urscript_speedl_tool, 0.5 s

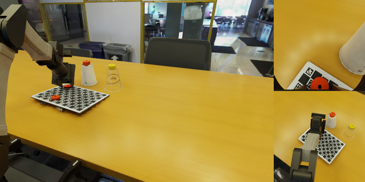R -363 356 775, -10 64 76, 99 4 10, 53. Camera 377, 0 45 89, 100 0 0

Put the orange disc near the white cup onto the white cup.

speedl(in_tool([-0.001, 0.000, 0.000, 0.01, -0.01, 0.01]), a=5)
rq_move(118)
